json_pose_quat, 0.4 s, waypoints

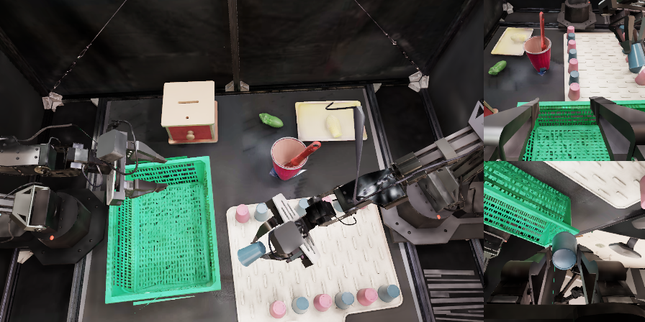R -125 -31 182, -23 74 -64, -83 -49 -27, 31. L 28 168 262, 5 -85 -52, -100 -6 0, 52. Camera -305 1 968, 45 0 -90, -5 -100 -2
{"right": {"position": [-0.125, -0.031, 0.182], "rotation": [0.309, -0.811, 0.401, 0.293], "gripper": 0.031}, "left": {"position": [0.028, 0.168, 0.262], "rotation": [0.335, 0.633, -0.600, 0.356], "gripper": 0.052}}

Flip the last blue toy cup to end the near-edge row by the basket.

{"right": {"position": [-0.205, -0.023, 0.150], "rotation": [0.079, -0.854, 0.501, 0.115], "gripper": 0.024}, "left": {"position": [0.032, 0.181, 0.263], "rotation": [0.323, 0.640, -0.605, 0.346], "gripper": 0.053}}
